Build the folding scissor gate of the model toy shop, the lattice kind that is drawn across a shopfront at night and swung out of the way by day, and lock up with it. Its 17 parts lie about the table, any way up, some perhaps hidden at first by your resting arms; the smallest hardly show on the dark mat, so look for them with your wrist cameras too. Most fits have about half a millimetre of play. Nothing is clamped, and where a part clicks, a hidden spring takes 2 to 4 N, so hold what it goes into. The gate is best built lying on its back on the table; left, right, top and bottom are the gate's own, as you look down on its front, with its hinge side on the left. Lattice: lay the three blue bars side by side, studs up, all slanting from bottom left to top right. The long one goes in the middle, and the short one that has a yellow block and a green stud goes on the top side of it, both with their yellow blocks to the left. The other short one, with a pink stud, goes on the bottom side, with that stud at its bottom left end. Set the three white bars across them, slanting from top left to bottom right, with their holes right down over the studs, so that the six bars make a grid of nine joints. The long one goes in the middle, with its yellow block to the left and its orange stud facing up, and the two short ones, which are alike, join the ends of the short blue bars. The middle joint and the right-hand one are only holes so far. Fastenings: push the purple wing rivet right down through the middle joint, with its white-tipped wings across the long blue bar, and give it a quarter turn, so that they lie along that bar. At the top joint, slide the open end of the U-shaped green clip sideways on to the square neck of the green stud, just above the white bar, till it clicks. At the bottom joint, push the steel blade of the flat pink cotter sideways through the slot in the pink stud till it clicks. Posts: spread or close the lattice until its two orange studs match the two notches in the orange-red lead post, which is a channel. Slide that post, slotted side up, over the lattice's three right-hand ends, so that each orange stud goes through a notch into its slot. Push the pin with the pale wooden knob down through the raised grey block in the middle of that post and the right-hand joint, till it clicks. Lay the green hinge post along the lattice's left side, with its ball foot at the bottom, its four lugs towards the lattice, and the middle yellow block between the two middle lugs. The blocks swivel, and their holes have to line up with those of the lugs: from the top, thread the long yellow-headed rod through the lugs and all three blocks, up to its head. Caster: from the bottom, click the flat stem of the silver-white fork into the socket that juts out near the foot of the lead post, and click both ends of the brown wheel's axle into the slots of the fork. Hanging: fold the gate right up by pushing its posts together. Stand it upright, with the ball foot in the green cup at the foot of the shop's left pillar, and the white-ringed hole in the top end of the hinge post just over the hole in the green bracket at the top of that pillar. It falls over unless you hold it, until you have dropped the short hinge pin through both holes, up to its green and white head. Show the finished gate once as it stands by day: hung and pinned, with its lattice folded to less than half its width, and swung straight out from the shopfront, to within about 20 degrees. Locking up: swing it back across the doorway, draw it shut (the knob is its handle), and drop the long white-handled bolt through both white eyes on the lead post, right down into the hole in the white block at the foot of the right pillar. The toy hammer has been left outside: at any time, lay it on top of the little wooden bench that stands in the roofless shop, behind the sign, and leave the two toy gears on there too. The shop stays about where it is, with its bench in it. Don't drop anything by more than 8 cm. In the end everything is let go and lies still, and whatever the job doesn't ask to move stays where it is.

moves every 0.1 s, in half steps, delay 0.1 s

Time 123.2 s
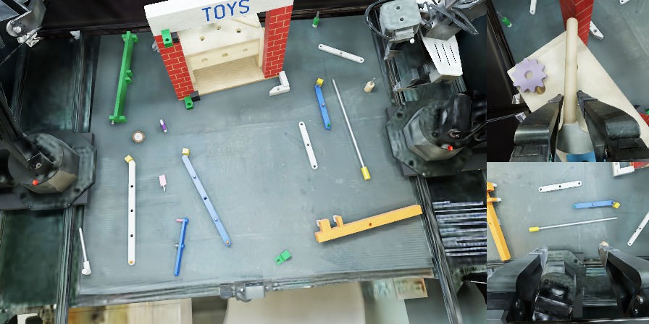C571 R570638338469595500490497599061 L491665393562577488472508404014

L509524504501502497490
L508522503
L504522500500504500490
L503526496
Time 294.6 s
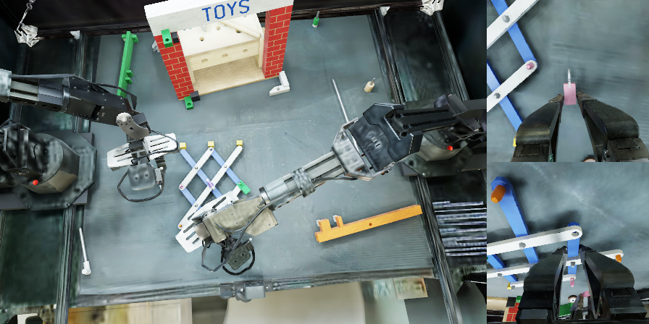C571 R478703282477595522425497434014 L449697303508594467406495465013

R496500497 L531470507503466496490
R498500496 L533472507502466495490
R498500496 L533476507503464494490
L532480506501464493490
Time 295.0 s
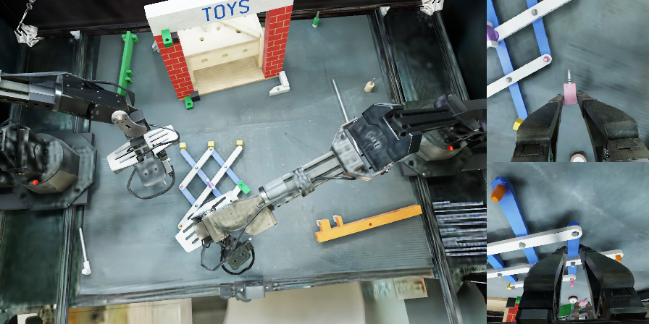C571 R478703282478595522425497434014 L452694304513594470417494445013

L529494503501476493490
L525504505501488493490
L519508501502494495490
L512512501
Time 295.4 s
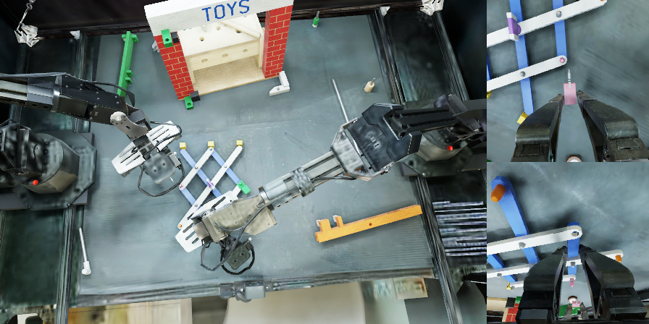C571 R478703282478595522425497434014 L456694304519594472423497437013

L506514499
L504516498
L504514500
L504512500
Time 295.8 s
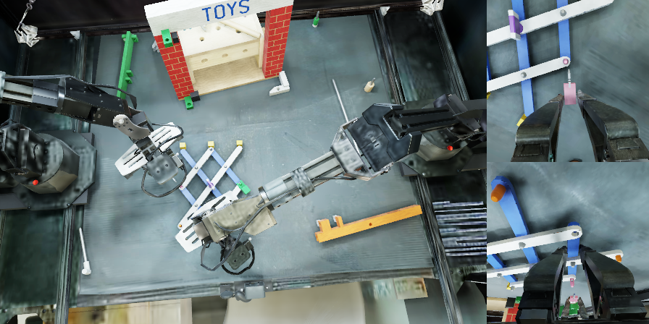C571 R478703282478595522425498434014 L456697304520594472424497436013

L504512498
L504508498
L504504500
hold
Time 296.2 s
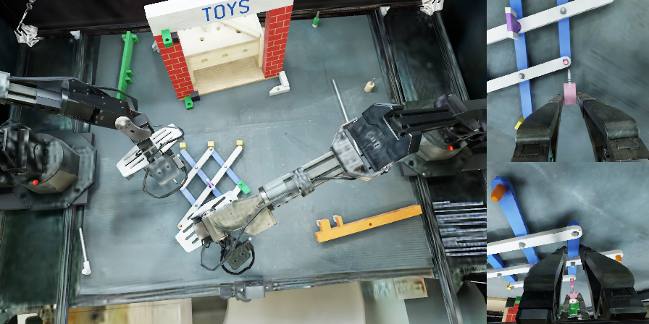C571 R478703282478595522425498434014 L456698304520594472424497435013

hold
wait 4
L503506501
L504510500
L504508500
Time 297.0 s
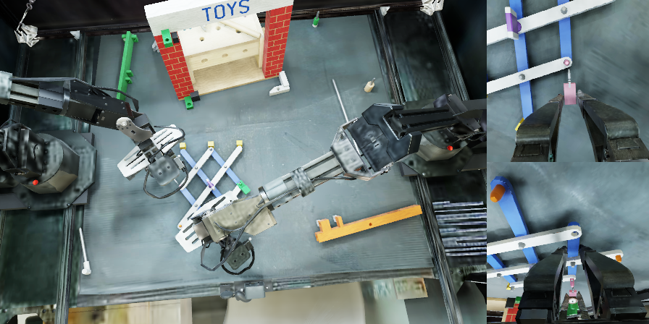C571 R478703282478595522425497434014 L457699304520594473423498436013

L502510499
L502514499
L502510499
L499506498
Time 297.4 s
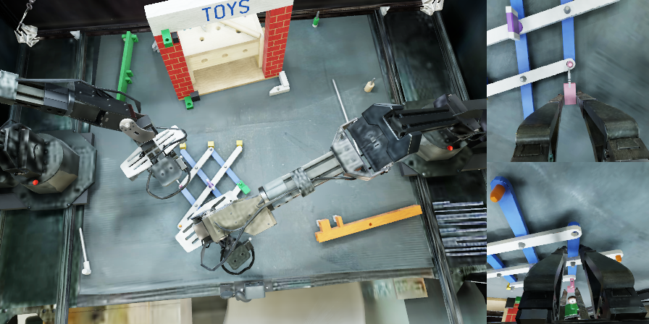C571 R478703282478595522425497434014 L458701304520594473424498436013

hold
hold
hold
hold
L496502497
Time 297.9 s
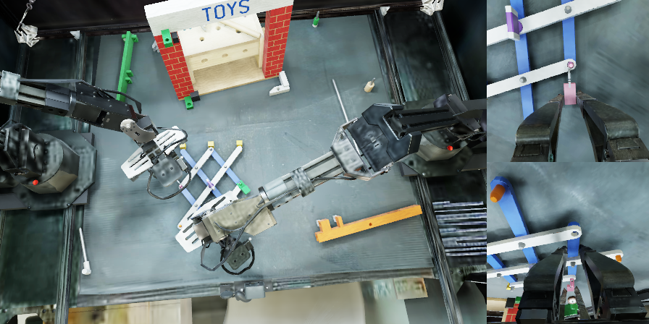C571 R478703282478595522425497434014 L458701304520594473424498436013

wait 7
L502500499
L504500498
hold
L504500498
L504498498
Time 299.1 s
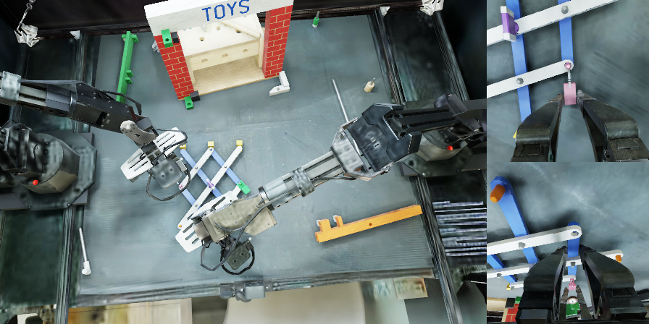C571 R478703282478595522425497434014 L457701304520594473423498436013

L505498497
L505500497
L510500493
L512498489
L517498484
L518498484
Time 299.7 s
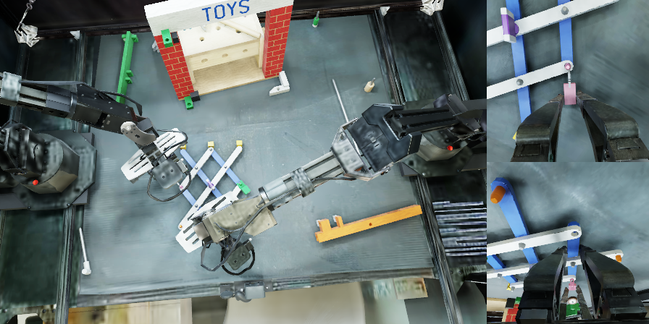C571 R479703282478595521425498434014 L458701303520594473424497436013

R496498502 L519498481
R496498505 L519500481
R496498505 L513500486
R497498504 L508498494
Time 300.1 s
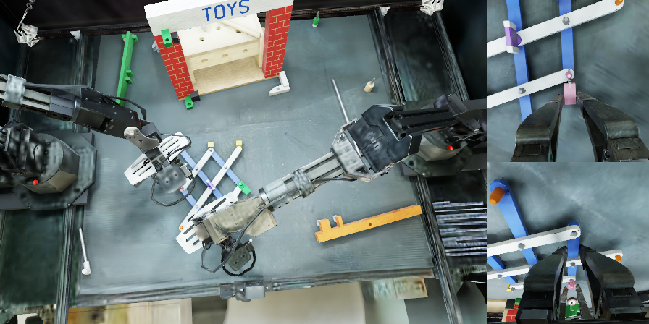C571 R479703282478595521425498434013 L460701300520594473423498436013

R497498504 L505498497
R497498504 L505498497
R497498504 L505500497
R497498504 L505498497
L504498498
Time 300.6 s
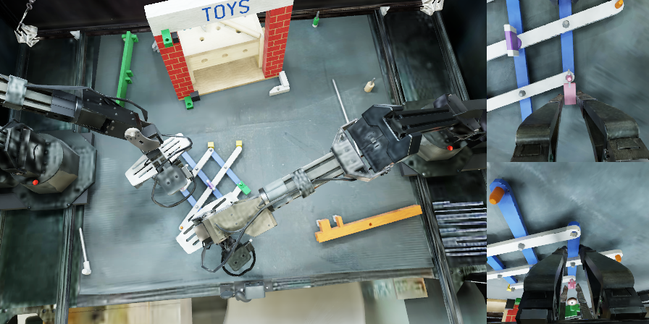C571 R479703282478595521425498434013 L460701300520594473423498436013

hold
hold
L503498501
hold
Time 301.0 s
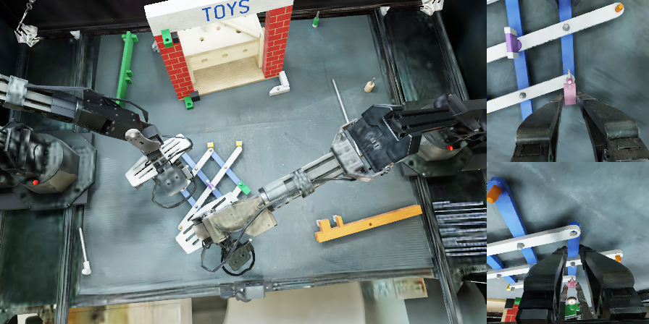C571 R478703282478595521425497434013 L460701300520594473423497436013

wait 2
R501500502502500499514 L503500501500498500514
R500500500500500500513 L503500501500498500513
R501500497500500500509 L503500501500500500510
R503502492
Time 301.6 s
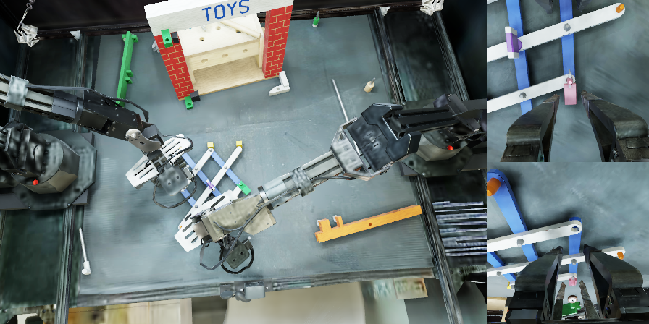C571 R478703284477595522424497434025 L461701300520594473424497436025

R506502490
R505502488
R504502491
R504500491
R504500491
R503500492
R503500496
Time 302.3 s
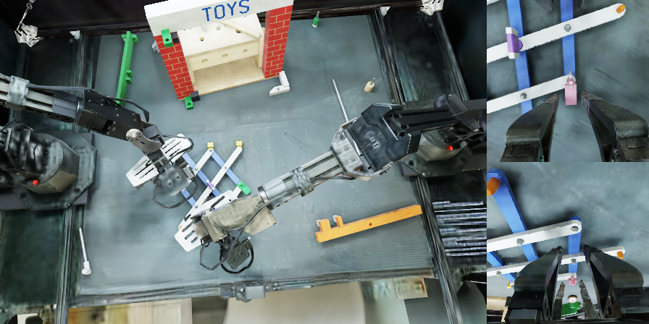C571 R478703283477595522425497434025 L461701300520594473424497436025

R500502500
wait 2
R500488500
R499478503
R499460498
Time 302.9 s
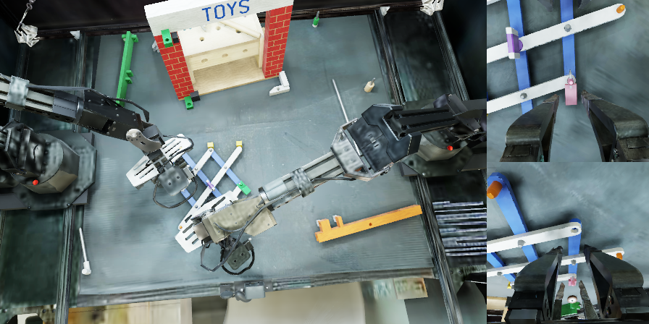C571 R479702283478595522425498434025 L461701300520594473424497436025

R497446499
R523432497501492502500
R549420490504482503500
R572436487505474502507
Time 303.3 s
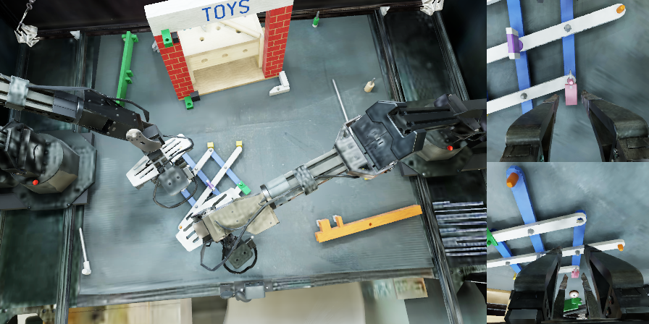C571 R482695283479595523427500432025 L461701300520594473423497436025

R582464484507468501507
R585484490509468500500
R585488494509470500505
R586490496509470500505
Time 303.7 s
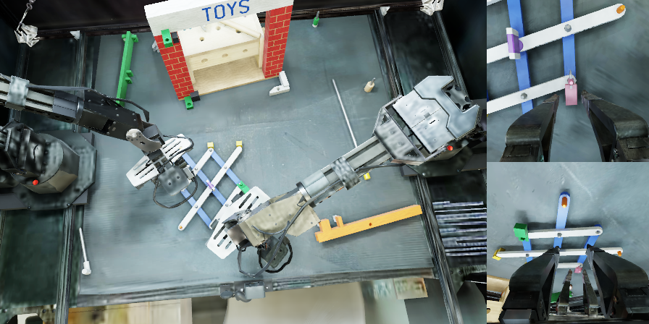C571 R497691280475594523440504420033 L461701300520594473423497436025

R582492498509470500500
R581494496509468500500
R586496496509468500500
R581498496509470500500
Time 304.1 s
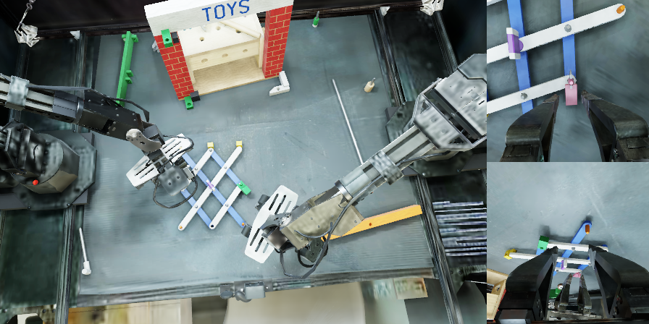C571 R511690279471593523456508411036 L461701300520594473423497436025

R583498495508470498508
R584500497510468497508
R580500499510470497505
R582502498511468499500
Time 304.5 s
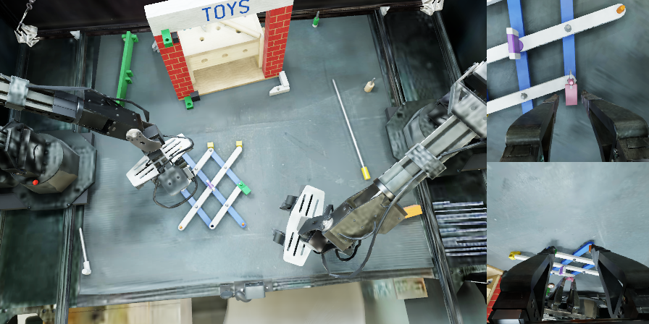C571 R525689278468592521472512405043 L461701300520594473423497436025

R584504497511468499500
R580504499510468497500
R580506499510468497500
R582506502510468497500
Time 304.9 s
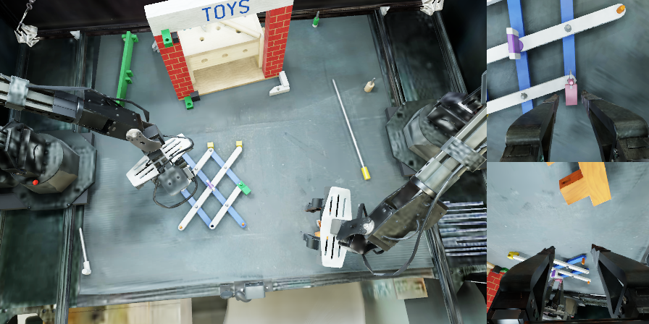C571 R539689277465592519490517402043 L461701300520594473423497436025

R579506499510470497500
R580508501511468499500
R577510500512470498500
R571510501512472496500
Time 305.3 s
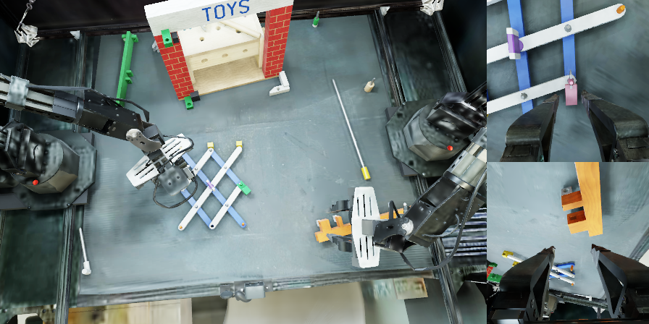C571 R552688276461591516508520402043 L461701300520594473423497436025

R552510504510480497500
R540514508508484498500
R537518510508486498500
R533518507508486498500
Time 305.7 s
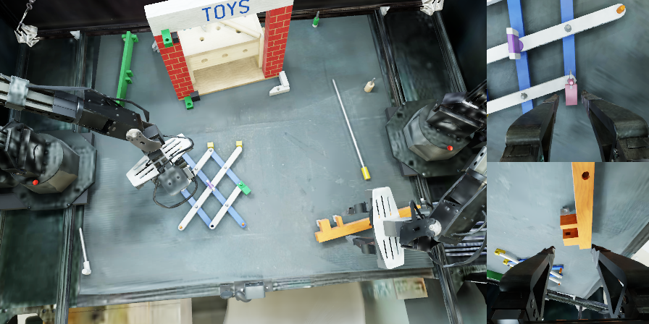C571 R560689275460591514518523404043 L461701300520594473423497436025

R528518506508488498500
R523518509508492498500
R520516508506492499500
R520516508505492497500
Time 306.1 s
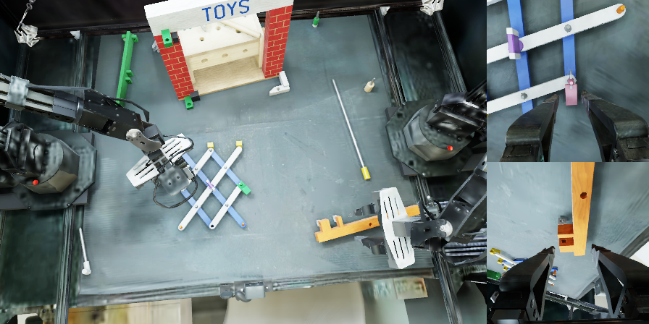C571 R564690275460591513524524406043 L461701300520594473423497436025

R520516508505492497500
R520516508506494499500
R515514508506496499500
R509512509506498499500
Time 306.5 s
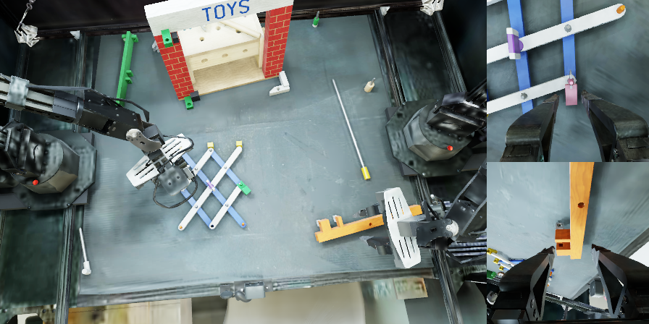C571 R566690274460591512527525407043 L461701300520594473423497436025

R503512510
R503512510
R503512510
R503512510
R503510510
R501508506
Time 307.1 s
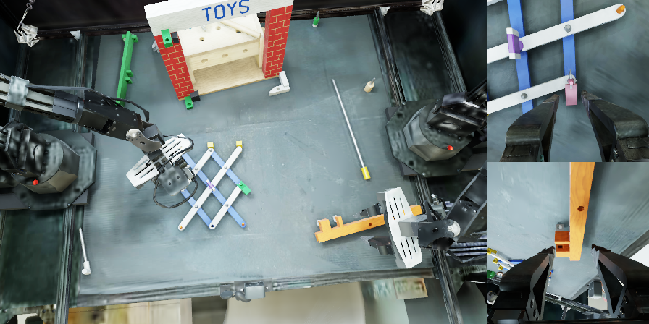C571 R567691275460591513527526407043 L461701300520594473423497436025

R502506504
hold
hold
hold
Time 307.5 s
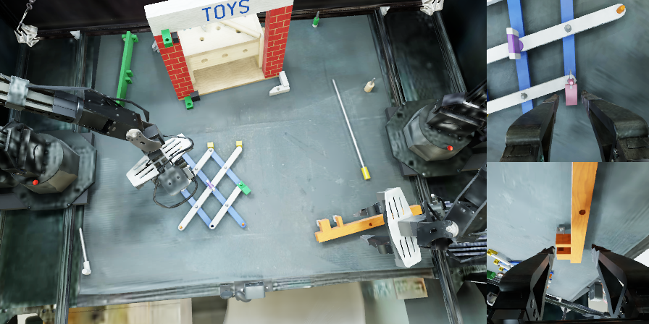C571 R567692276460591514527526408043 L461701300520594473423497436025

hold
R498512501
R495522503
R494522501
R495520503
R495520503
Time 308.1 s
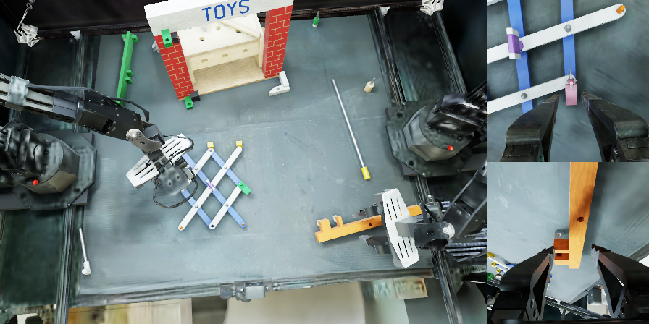C571 R567695276460591514528527408043 L461701300520594473423497436025

R495518503
R495518503
R495516503
R495518503
